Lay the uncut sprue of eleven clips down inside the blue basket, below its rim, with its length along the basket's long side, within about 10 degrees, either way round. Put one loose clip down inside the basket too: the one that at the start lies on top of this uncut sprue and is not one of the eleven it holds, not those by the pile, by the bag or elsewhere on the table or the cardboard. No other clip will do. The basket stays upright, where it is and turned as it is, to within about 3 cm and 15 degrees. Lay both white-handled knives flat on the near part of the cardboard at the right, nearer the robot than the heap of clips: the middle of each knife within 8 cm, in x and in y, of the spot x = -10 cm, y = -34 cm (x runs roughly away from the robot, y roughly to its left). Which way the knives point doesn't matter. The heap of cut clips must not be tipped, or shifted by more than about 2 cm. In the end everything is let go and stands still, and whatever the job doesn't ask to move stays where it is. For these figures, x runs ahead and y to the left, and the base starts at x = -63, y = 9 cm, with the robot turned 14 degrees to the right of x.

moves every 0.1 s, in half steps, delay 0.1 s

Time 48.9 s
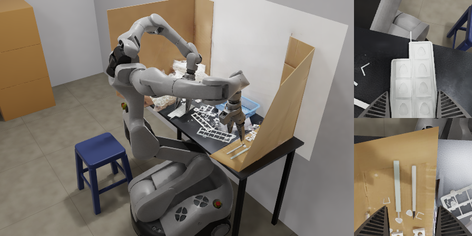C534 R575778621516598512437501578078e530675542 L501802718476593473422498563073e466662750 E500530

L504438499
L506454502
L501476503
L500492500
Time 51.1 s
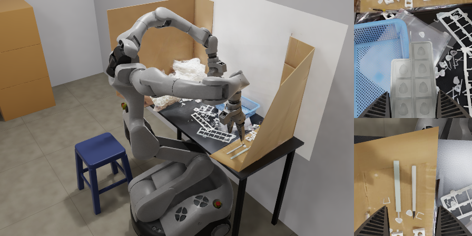C534 R575778621516598512437501578078e530675542 L564777719519593468417498445073e475650740 E500530

L614546514501492504490
L578584501
L548620492
L511618493
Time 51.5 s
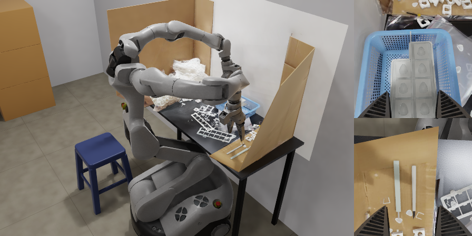C534 R575778621516598512437501578078e530675542 L589786722523593471424499435073e493667725 E500530

L498596493e516574480
L496560494e505546493
L487546500
L496520501502500501518
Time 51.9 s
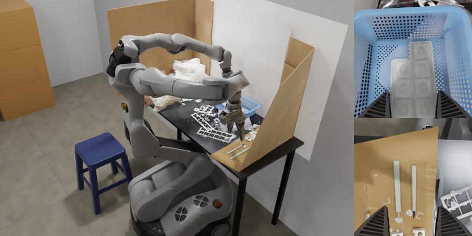C534 R575778621516598512437501578078e530675542 L590801721523593471424498435073e498681720 E500530

L498510499502500501518
L499504502500500500517
L501502504
hold
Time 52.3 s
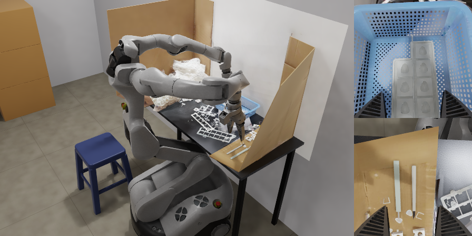C534 R575778621516598512437501578078e530675542 L589803721522593471424498435089e498683720 E500530

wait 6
L500484500
L500468500
L502434505
L504410506
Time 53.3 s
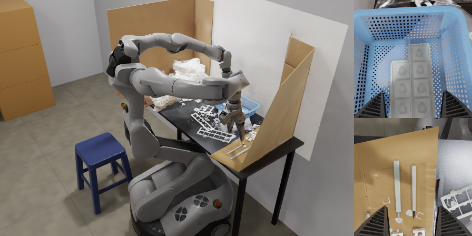C534 R575778621516598512437501578078e530675542 L589801720522593471423498436090e497681721 E500530

L480392508504508499467
L452386508506518502467
L429420513509540503486
L415458512513558505500e461456537
